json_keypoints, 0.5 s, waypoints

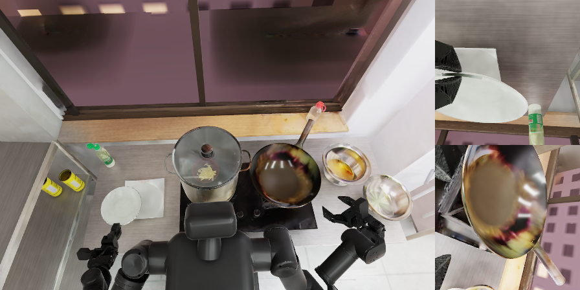R 263 -556 323, 73 38 -57, 45 -89 -2, 95. L 226 490 157, 78 3 -62, 62 2 79, 7. Camera -111 -30 1524, 51 -1 -86, -4 -100 -1
{"right": {"points": [175.9, -601.9, 392.1, 237.3, -505.2, 324.6, 289.0, -607.4, 322.3]}, "left": {"points": [132.1, 486.7, 231.3, 234.7, 490.2, 167.7, 217.9, 489.6, 146.4]}}

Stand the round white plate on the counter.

{"left": {"points": [65.2, 528.7, 155.6, 157.9, 570.3, 90.9, 147.0, 565.0, 75.0]}}
